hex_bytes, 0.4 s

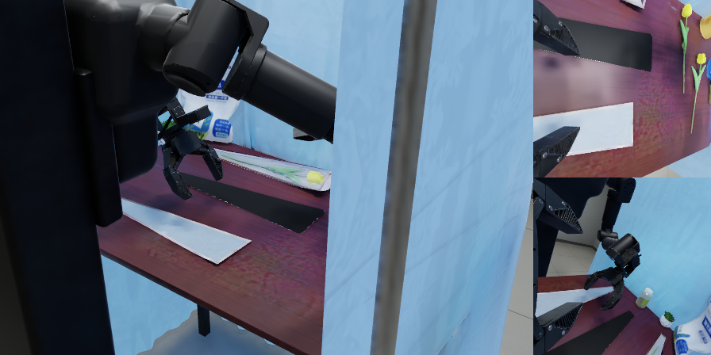R 27 574 1339, -94 26 20, 33 83 45, 108. L -137 774 1362, 48 81 -34, -58 0 -82, 108. Camera 831, 0 47 88, 100 0 0

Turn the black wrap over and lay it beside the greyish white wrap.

80080080080080080000080B54D84980F74E7D7000
